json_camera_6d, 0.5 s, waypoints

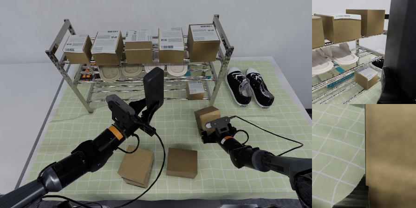R 245 105 747, -15 -26 95, 95 -31 7, 80. L -12 -4 509, 68 -61 41, 73 54 -41, 24. Camera 749, -3 -58 -82
{"right": {"position": [0.245, 0.105, 0.747], "rotation": [-0.275, -0.915, -0.296, 0.949, -0.307, 0.068], "gripper": 0.080}, "left": {"position": [-0.012, -0.004, 0.509], "rotation": [-0.029, -0.583, -0.812, 0.734, 0.539, -0.414], "gripper": 0.024}}

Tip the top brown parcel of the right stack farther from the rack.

{"right": {"position": [0.264, 0.107, 0.769], "rotation": [-0.107, -0.875, -0.471, 0.983, -0.164, 0.082], "gripper": 0.078}, "left": {"position": [-0.012, -0.004, 0.509], "rotation": [-0.030, -0.583, -0.812, 0.734, 0.539, -0.414], "gripper": 0.000}}
